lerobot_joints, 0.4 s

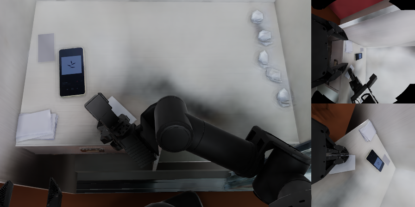R joints -18 -26 39 -119 -79 63 -59, 403 -16 21, 53 25 -81, 43 -90 0, 9. L joints 61 59 -6 -146 26 -5 34, 292 180 140, 92 -26 -31, -27 -96 0, 92. Camera 145 -48 846, 30 -14 -94, -35 -94 3
{"right_j1.pos": -18.0, "right_j2.pos": -25.9, "right_j3.pos": 39.4, "right_j4.pos": -119.0, "right_j5.pos": -78.6, "right_j6.pos": 62.9, "right_j7.pos": -59.2, "right_grip.pos": 8, "left_j1.pos": 61.5, "left_j2.pos": 59.4, "left_j3.pos": -6.1, "left_j4.pos": -146.2, "left_j5.pos": 26.1, "left_j6.pos": -4.9, "left_j7.pos": 33.9, "left_grip.pos": 85}

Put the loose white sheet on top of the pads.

{"right_j1.pos": -24.0, "right_j2.pos": -21.1, "right_j3.pos": 34.6, "right_j4.pos": -122.4, "right_j5.pos": -94.7, "right_j6.pos": 68.8, "right_j7.pos": -74.8, "right_grip.pos": 0, "left_j1.pos": 61.5, "left_j2.pos": 59.4, "left_j3.pos": -6.1, "left_j4.pos": -146.2, "left_j5.pos": 26.1, "left_j6.pos": -4.9, "left_j7.pos": 33.9, "left_grip.pos": 85}
